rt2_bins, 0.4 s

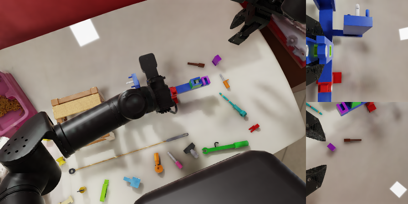R 488 -387 200, 13 22 -97, 86 -52 0, 49. L 385 -49 105, 26 -1 -97, -3 -100 1, 36. Camera 168 29 942, 23 -8 -97, -33 -94 0

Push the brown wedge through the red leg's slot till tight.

0 128 128 128 128 128 128 120 128 128 121 128 128 128 255
